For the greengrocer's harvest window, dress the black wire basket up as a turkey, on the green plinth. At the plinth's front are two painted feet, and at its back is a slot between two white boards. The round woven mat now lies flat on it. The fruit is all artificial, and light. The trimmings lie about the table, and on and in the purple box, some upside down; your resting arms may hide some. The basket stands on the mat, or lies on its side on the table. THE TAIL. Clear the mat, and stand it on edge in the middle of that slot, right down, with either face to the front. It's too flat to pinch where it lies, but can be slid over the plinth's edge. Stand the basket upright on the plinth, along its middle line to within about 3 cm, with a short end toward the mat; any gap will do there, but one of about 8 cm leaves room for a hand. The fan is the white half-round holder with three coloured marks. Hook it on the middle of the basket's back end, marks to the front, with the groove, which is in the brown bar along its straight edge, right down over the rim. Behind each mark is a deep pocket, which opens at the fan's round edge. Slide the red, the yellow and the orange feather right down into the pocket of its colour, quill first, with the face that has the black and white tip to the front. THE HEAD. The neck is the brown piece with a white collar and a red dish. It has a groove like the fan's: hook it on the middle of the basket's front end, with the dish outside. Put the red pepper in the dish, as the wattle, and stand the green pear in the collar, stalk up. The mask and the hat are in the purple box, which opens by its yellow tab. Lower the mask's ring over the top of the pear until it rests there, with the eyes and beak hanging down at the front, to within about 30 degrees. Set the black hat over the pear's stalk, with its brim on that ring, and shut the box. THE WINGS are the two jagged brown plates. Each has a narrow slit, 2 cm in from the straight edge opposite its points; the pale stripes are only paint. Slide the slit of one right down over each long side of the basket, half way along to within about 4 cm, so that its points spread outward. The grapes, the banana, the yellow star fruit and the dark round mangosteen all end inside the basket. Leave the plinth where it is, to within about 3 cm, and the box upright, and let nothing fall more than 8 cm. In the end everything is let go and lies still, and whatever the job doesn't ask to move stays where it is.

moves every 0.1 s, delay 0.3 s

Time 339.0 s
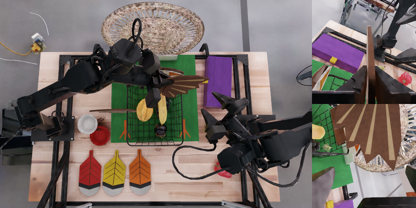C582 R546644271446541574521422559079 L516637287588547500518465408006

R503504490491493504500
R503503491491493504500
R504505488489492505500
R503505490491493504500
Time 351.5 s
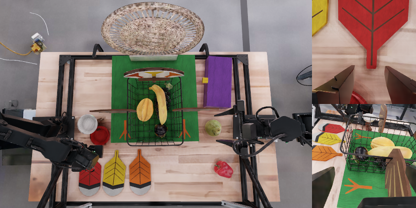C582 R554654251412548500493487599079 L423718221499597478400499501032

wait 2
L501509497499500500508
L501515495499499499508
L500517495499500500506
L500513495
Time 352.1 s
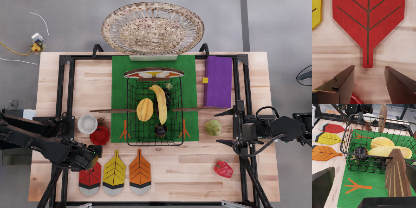C582 R554654251412548500493487599079 L423719221499598478400500501035

L500511497
L500509497
L500507498
L499506499
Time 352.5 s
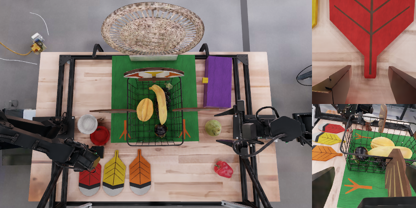C582 R554654251412548500493487599079 L424725219500597477400500501040

L499506499
L499506499
L500505499
L500504499
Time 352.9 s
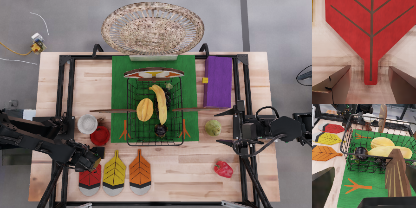C582 R554654251412548500493487599079 L424727218500597476400500501040

L500502500
hold
hold
hold
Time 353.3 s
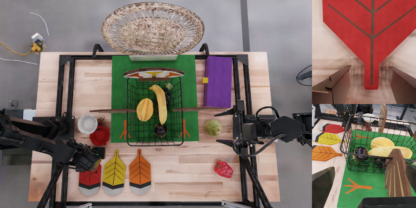C582 R554654251412548500493487599079 L424729217500597476400500501040

L499501500500499500460
L499501500500499500460
L499500500500500500473
L500500500500500500486
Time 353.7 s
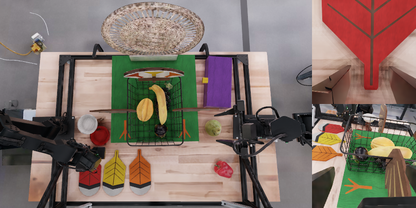C582 R554654251412548500493487599079 L424729218500597477400500500028

L501500499500500500486
L501500499500500500486
hold
hold
hold
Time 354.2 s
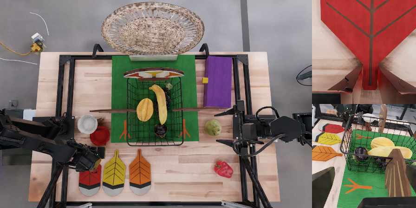C582 R554654251412548500493487599079 L424729217500597477400500500015

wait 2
L503496499499499497490
L514484494497495490490
L525467488493490483490
L532449484489485477490
L531436485484482474490
L524429487480482474490
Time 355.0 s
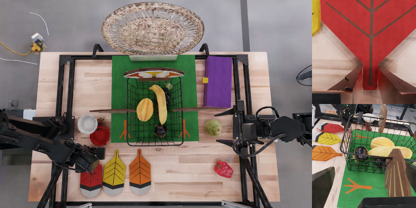C582 R554654251412548500493487599079 L428723215513596474401512493015

L516430492478483478490
L509440496480487483490
L504461500487492490490
L501484501494497496490
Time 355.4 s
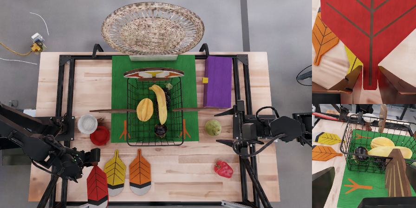C582 R554654251412548500493487599079 L438701211548579462413538468015

L500497501
hold
hold
hold
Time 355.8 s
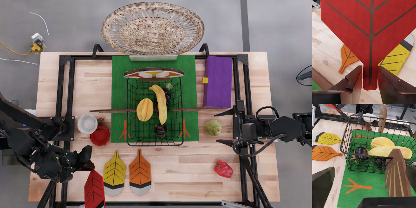C582 R554654251412548500493487599079 L440688210562565457422542453015

hold
L502498500500499499490
L508495502499496497490
L517491505498492495490
L527487510496487492490
L532484514495484490490
L537479519494480488490
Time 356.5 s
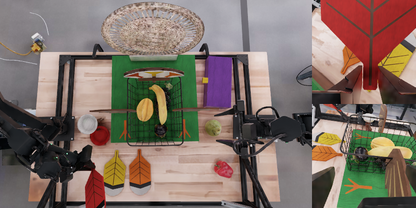C582 R554654251412548500493487599079 L443686211566563459426545449015

L540475525493477487490
L541472532492475485490
L539468539491473484490
L536467545491471483490
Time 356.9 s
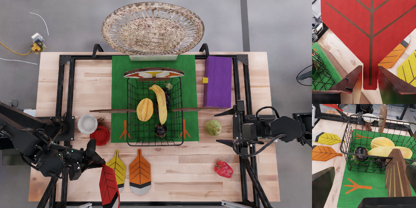C582 R554654251412548500493487599079 L457679218584548474450550429015

L531466551490470482490
L524466556489469480490
L516467558489469480490
L508469560489469479490
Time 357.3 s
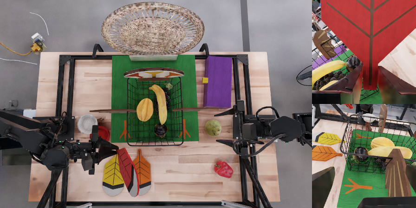C582 R554654251412548500493487599079 L472666236597524506494547412015

L501472560489470479490
L494476558489472480490
L487479554489474480490
L483481549490476480490
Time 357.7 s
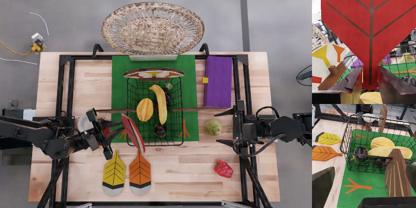C582 R554654251412548500493487599079 L476654256591503541538532413015

L481486544491478482490
L480490538492480484490
L481493530494483486490
L483495524495486488490
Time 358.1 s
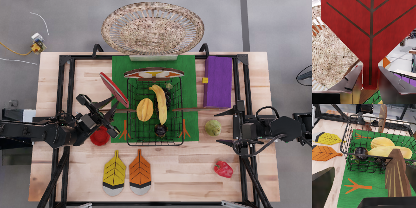C582 R554654251412548500493487599079 L470645279566486574575502434016

L487498517496491491490
L492499510498495495490
L497500504
hold
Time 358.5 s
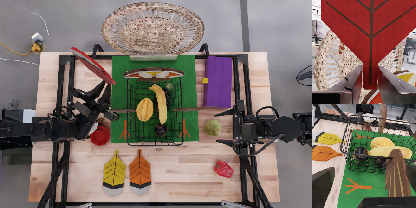C582 R554654251412548500493487599079 L463643289549482585585486449016

hold
hold
hold
hold
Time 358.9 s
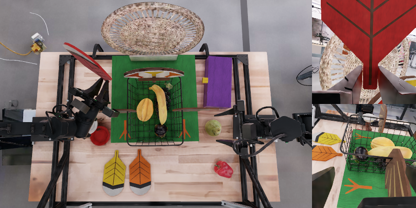C582 R554654251412548500493487599079 L462643290546482587586482451016

R498498500500500501500
R491492502500501503500
R482484504501503505500
R472476506501504508500
R464470509501506510500
R458464512501507512500
R452460514501507513500
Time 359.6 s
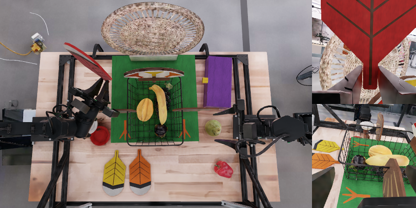C582 R550649252409542502496486599079 L462643290546482587586482451016

R447459517501509515500
R444460519501510516500
R443461520501510517500
R443464522501510517500
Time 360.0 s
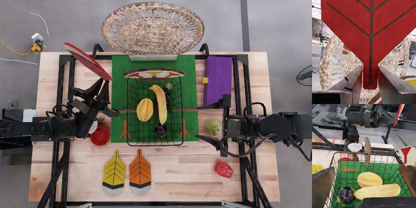C582 R531637256405528511507485599079 L462643290546482587586482451016

R444468524501510517500
R447473525501510517500
R451479525500510517500
R456484525500509516500
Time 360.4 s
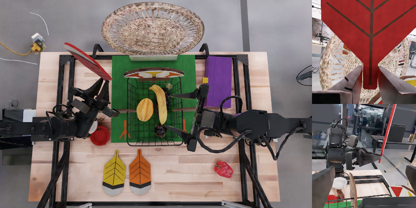C582 R505621265404503526526487596079 L462643290546482587586482451016

R461489524500509516500
R466495522500508514500
R472499519499507513500
R479500518499506511500
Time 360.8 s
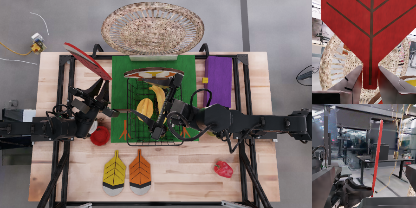C582 R486615275410482539540494591079 L462643290546482587586482451016

R483502515499505509500
R489502511500504507500
R493502506500502504500
R497501502
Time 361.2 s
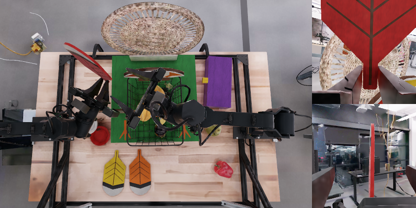C582 R477616282417469547549502587079 L462643290546482587586482451016

hold
hold
hold
hold
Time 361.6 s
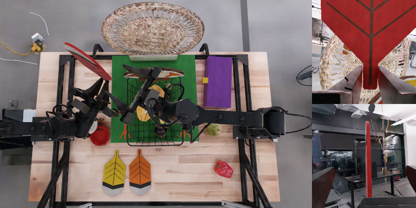C582 R475617284419466549550504586079 L462643290546482587586482451016

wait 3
R497498502
R488493507
R480488512
R475488515
R478490514
R485494509
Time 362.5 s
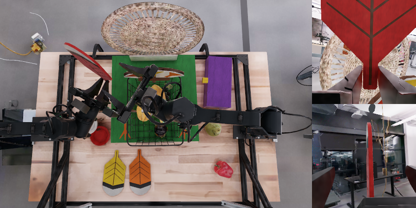C582 R472615286419466548550504586079 L462643290546482587586482451016

R494498504
hold
hold
hold
